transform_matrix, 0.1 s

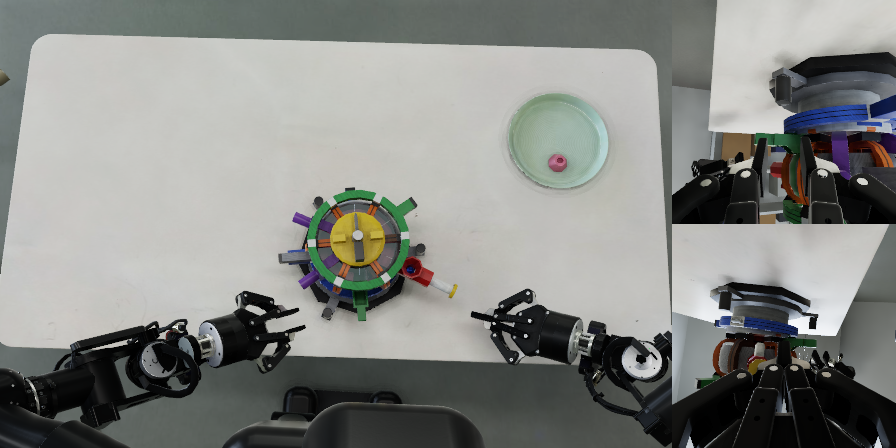R 264 -204 107, 24 84 -49, -97 22 -10, 0. L 240 105 109, 31 -74 -59, 92 39 0, 27. Camera 140 29 1358, 21 1 -98, 5 -100 0
right matrix: -0.028 -0.970 0.240 0.264 -0.499 0.222 0.838 -0.204 -0.866 -0.096 -0.490 0.107; gripper: 0.000
left matrix: -0.233 0.921 0.313 0.240 0.544 0.391 -0.743 0.105 -0.806 -0.003 -0.592 0.109; gripper: 0.027

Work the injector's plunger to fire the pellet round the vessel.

right matrix: -0.132 -0.943 0.306 0.273 -0.414 0.333 0.847 -0.210 -0.901 -0.015 -0.434 0.122
left matrix: -0.233 0.921 0.312 0.240 0.544 0.389 -0.743 0.105 -0.806 -0.003 -0.592 0.108; gripper: 0.028
